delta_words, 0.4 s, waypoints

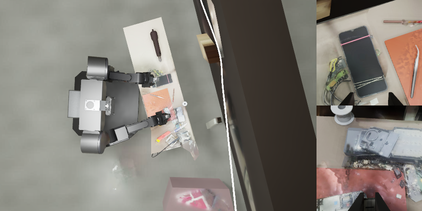R 137 1958 -74, 73 64 23, 31 -2 -95, 10. L 23 1834 168, 58 81 -3, -5 0 -100, 31. Base. Camera 2005, 3 100 0, 100 -3 0

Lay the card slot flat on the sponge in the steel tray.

R left 11 up 7 near 60 tipaway 1 cw 29 tipright 3 close 5 L right 0 open 1 B500500500
